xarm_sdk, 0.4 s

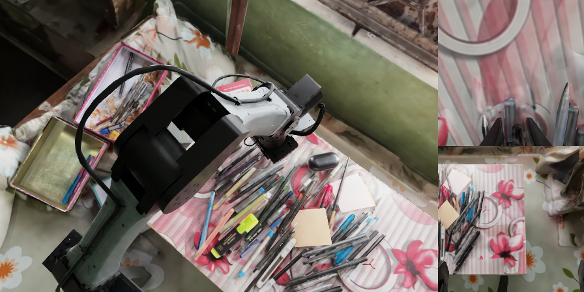R 274 -276 418, 45 0 -89, 0 -100 0, 98. L 440 147 35, 13 -4 -99, -28 -96 0, 18. Camera 161 77 774, 26 21 -94, 62 -78 0
right.set_servo_cartesian([273.8, -275.7, 418.2, -179.9, -26.9, 0.0])
right.set_gripper_position(850)
left.set_servo_cartesian([440.4, 146.9, 35.4, -179.9, -7.9, -16.6])
left.set_gripper_position(156)

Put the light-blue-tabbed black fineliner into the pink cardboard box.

left.set_servo_cartesian([443.1, 149.0, 23.6, -179.6, -7.2, -17.6])
left.set_gripper_position(148)
